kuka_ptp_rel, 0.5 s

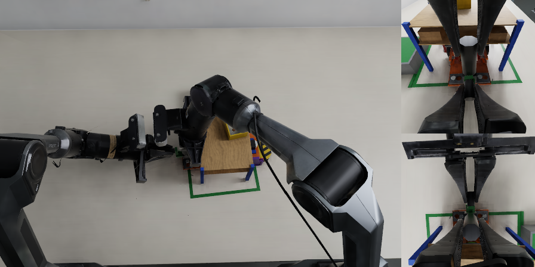R joints 41 121 -96 14 62 -60, 311 35 104, -3 27 -96, 100 9 -1, 22. L joints -5 123 -47 92 -61 -25, 308 80 58, 8 -87 -48, -100 -9 -1, 13. Camera 3 3 850, 41 -1 -91, -2 -100 0

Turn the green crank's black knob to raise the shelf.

R: PTP_REL {A1 0.04, A2 0.04, A3 -0.08, A4 -0.01, A5 0.03, A6 0.06}
R: GRIP(0.0)
L: PTP_REL {A1 0.46, A2 3.28, A3 -3.33, A4 0.48, A5 -0.18, A6 -0.02}
L: GRIP(0.0)
